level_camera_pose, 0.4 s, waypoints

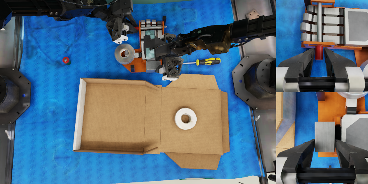R 72 735 252, -41 91 -2, -3 1 100, 34. L -13 741 401, 71 70 4, 7 -2 -100, 13. Camera 771, 0 98 21, 100 0 0
R518684313459591498497501600034 L497685350571570504507498400013

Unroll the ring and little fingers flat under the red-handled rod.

R518684308459591497493500600001 L495686357570571508512499401000
